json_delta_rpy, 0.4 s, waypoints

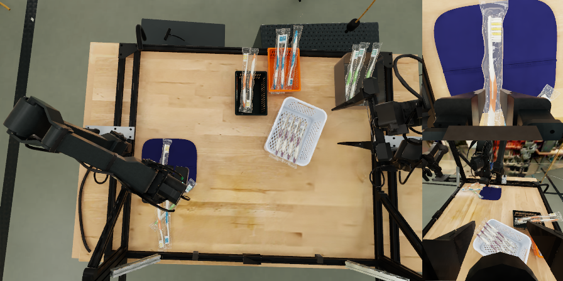R 56 -156 288, -13 84 -52, 99 15 -1, 79. L -78 313 65, 0 0 -100, -11 -99 0, 18. Camera -48 154 873, 10 0 -100, 3 -100 0

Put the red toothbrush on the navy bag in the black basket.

{"right": {"position": {"x": -0.1, "y": -0.2, "z": -0.2}}, "left": {"position": {"x": 0.4, "y": 0.8, "z": 4.1}, "rotation": {"roll": 0.1, "pitch": -0.1, "yaw": 0.0}, "grip": 0.00}}
